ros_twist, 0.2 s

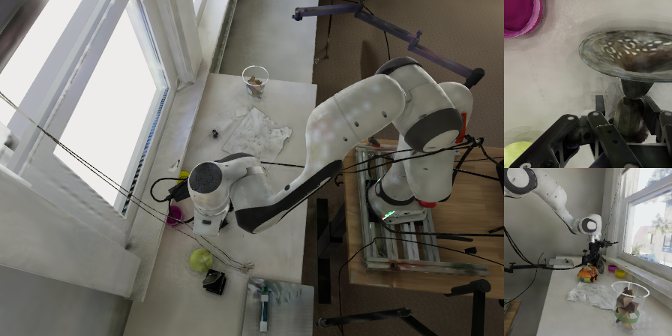R 592 182 29, 3 -5 -100, -76 -65 1, 41. Camera 464 476 974, 3 -45 -89, -100 -6 -1

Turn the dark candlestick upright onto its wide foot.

twist: {linear: {x: -0.001, y: -0.001, z: 0.002}, angular: {x: -0.91, y: -0.73, z: 0.00}}
gripper: {position: 0.041}
